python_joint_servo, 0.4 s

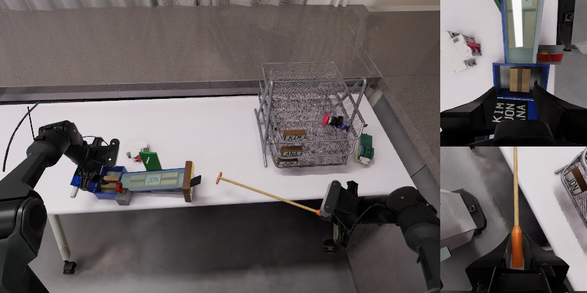R joints -27 72 -40 33 58 -110, 240 -299 118, 30 34 -89, 89 -43 14, 16. L joints 5 114 -84 -9 60 105, 409 324 81, 12 -9 -99, -99 7 -12, 57. Camera 7 -2 773, 57 -4 -82, -4 -100 1
right.servo_j([-0.475, 1.265, -0.701, 0.582, 1.015, -1.923])
right.gripper.move(0.016)
left.servo_j([0.095, 1.988, -1.473, -0.156, 1.044, 1.836])
left.gripper.move(0.057)

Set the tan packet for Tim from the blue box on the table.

right.gripper.move(0.000)
left.servo_j([0.094, 1.990, -1.472, -0.151, 1.068, 1.833])
left.gripper.move(0.058)
